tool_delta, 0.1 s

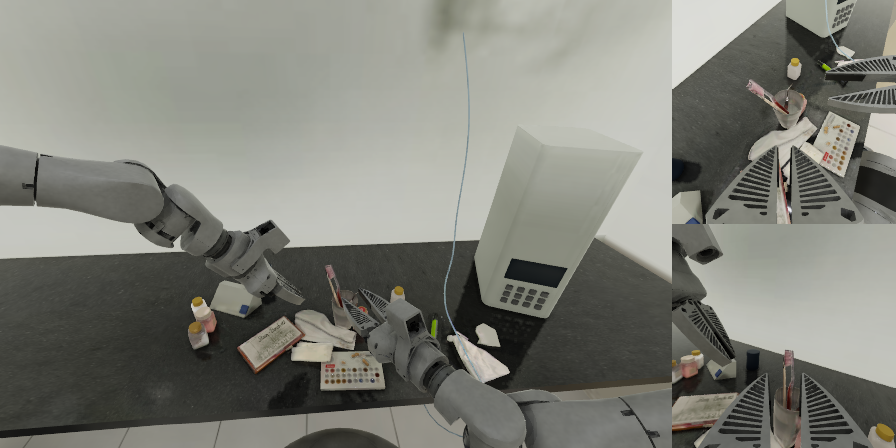R 47 470 461, -49 17 85, 85 -11 51, 40. L -89 477 475, 49 82 30, 53 0 -85, 15. Base. Camera 650, 0 50 86, 100 -1 0

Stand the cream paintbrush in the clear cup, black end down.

R496499498500499500501 L500500500500500500499 B500500500
